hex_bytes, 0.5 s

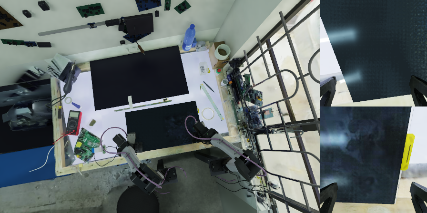R 278 1233 27, -4 100 -1, 99 4 17, 89. L -178 1236 -45, 6 100 0, 100 -6 5, 90. Camera 1252, 0 98 19, 100 0 0

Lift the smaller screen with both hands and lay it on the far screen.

7B979081E8117B880400A79091D83774078380E000
